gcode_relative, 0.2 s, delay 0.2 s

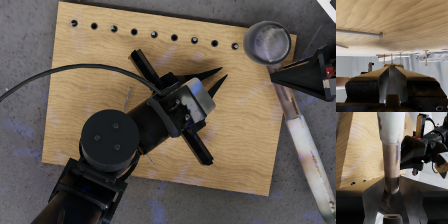R 386 -110 91, -15 88 -46, -17 44 88, 20. L 384 -29 57, 49 -77 -40, 84 54 0, 9. Camera 428 4 708, -14 5 -99, -2 -100 -5

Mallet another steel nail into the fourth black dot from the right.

T1 G91 G1 X0.2 Y0.6 Z11.0 A0.4 B-0.1 C-0.1 S0.0
T2 G91 G1 X-1.9 Y1.4 Z2.2 A-1.0 B4.6 C2.2 S8.8
